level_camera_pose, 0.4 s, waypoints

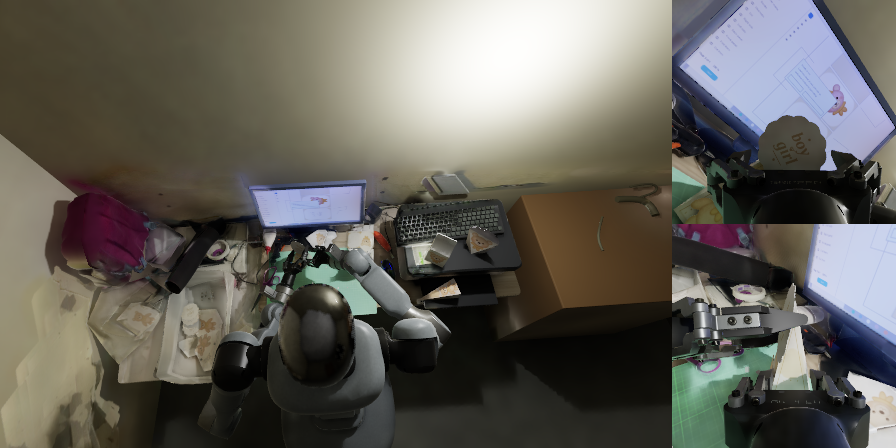R -171 1365 588, -74 56 37, 45 1 89, 44. L -176 1302 592, 28 1 96, 65 -74 -18, 96. Camera 1439, -2 88 47, 100 2 0
R457841397426556537545501589044 L456826398528501596565426482096

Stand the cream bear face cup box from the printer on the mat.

R458841398425556536544500590075 L446823380528501596565427481096
